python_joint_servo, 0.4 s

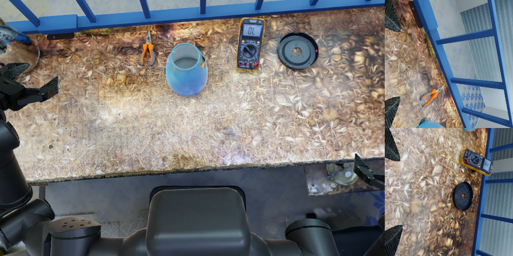R joints 26 -22 -69 -148 8 69 91, 262 -481 514, 73 20 -65, 31 -95 5, 95. L joints -12 44 30 -126 -2 80 -71, 483 433 547, 75 -33 -58, -41 -91 -1, 95. Camera 148 -7 1271, 21 2 -98, 0 -100 -2
right.servo_j([0.462, -0.393, -1.196, -2.584, 0.143, 1.210, 1.585])
right.gripper.move(0.095)
left.servo_j([-0.201, 0.771, 0.515, -2.194, -0.028, 1.404, -1.238])
left.gripper.move(0.095)

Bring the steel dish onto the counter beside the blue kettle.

right.servo_j([0.709, -0.320, -0.966, -2.354, 0.315, 0.837, 1.256])
